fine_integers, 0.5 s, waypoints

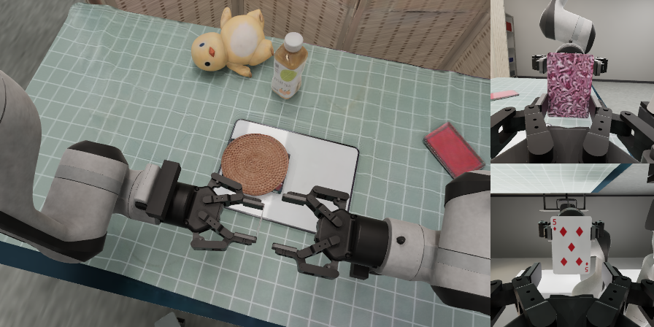R 363 -9 195, -6 100 0, -100 -6 0, 74. L 360 43 155, 6 -100 0, -100 -6 0, 50. Camera 192 3 785, 39 12 -91, 29 -96 0
36300,-891,19482,-12529,11753,12586,7382,36007,4335,15482,12527,-11807,12525,5024

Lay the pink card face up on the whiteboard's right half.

36077,1770,19083,-12501,11746,12586,7380,36009,4322,15507,12534,-11814,12551,1018
